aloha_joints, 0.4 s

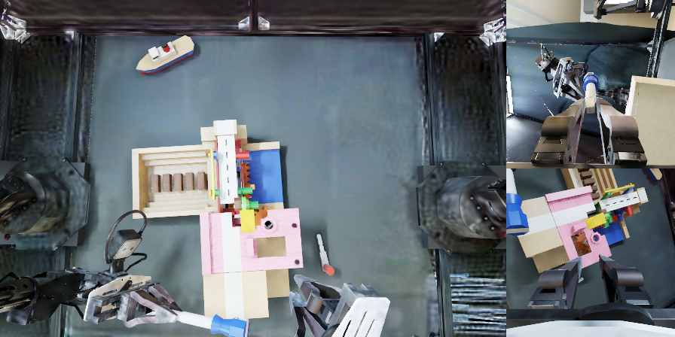R joints 31 6 -11 -31 91 -136, -118 -66 288, 42 29 -86, 90 -28 34, 21. L joints -48 18 62 139 100 94, -177 127 195, -11 -95 30, -6 -29 -95, 11. Camera 0 1 699, 12 0 -99, 1 -100 0
[-0.832, 0.322, 1.086, 2.433, 1.737, 1.647, 0.18, 0.546, 0.110, -0.187, -0.543, 1.588, -2.377, 0.35]

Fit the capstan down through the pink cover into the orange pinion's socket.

[-0.825, 0.339, 1.103, 2.433, 1.753, 1.637, 0.00, 0.665, 0.180, -0.122, -0.774, 1.440, -2.451, 0.35]
